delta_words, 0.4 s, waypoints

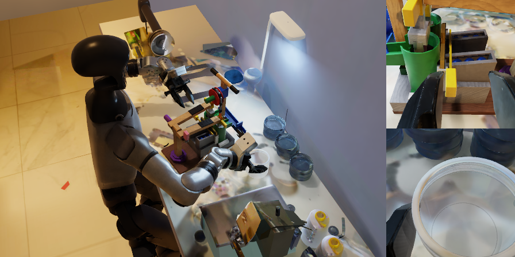R 206 958 718, 80 51 33, 43 -10 -89, 71. L -17 901 919, 50 28 -82, -84 -5 -53, 32. Camera 1028, 0 75 67, 100 0 0

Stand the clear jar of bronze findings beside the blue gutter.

R away 20 tipnear 5 ccw 14 close 10 L right 2 down 29 away 16 tipaway 3 ccw 3 tipright 2 close 1
